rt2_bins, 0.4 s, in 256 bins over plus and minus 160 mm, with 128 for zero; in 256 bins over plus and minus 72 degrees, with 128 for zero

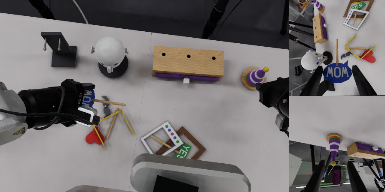R 414 -316 127, 56 21 -80, -36 93 0, 53. L 291 194 152, 36 -53 -77, -86 13 -49, 73. Camera 129 11 934, 24 3 -97, 13 -99 0

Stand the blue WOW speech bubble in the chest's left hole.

0 119 128 134 128 128 128 99 181 75 141 165 111 88 164
